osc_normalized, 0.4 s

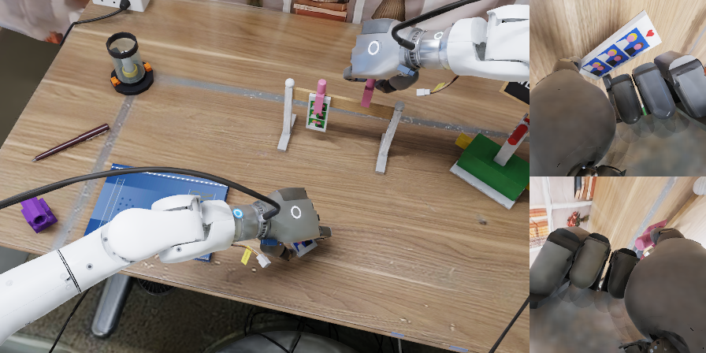R 658 1 216, 50 -9 -86, -32 -94 -9, 14, tips -40 -153 232, -38 -173 231, -11 -138 135, 9 -142 131, 21 -151 119. L 415 70 42, 21 0 -98, 73 -67 15, 36, tips -55 149 229, -55 196 230, -18 148 133, 0 151 127, 13 162 117. Camera 28 57 903, 51 11 -86, 20 -98 0

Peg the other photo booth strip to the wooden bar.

[0.000, 0.000, 0.000, 0.000, 0.000, 0.000, 1.00, 0.000, 0.000, 0.000, 0.000, 0.000, 0.000, 0.000, 0.000, 0.000, 0.000, 0.000, 0.000, 0.000, 0.000, 0.000, 0.257, -0.076, 0.028, 0.186, -0.353, -0.208, 1.00, 0.000, 0.000, 0.000, 0.000, 0.000, 0.000, 0.000, 0.000, 0.000, 0.000, 0.000, 0.000, 0.000, 0.000, 0.000]
